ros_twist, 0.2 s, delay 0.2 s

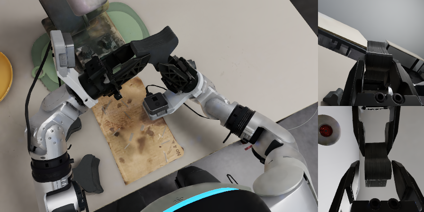R 298 -62 250, 27 53 80, -93 -6 35, 45. L 305 -39 275, 14 -96 24, -93 -5 36, 32. Camera 75 24 681, 30 -12 -95, -38 -92 0

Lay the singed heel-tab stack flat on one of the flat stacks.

right_twist: {linear: {x: -0.014, y: -0.034, z: -0.037}, angular: {x: 0.00, y: 0.02, z: -0.04}}
right_gripper: {position: 0.070}
left_twist: {linear: {x: -0.022, y: 0.034, z: 0.015}, angular: {x: 0.34, y: -1.09, z: 0.53}}
left_gripper: {position: 0.000}
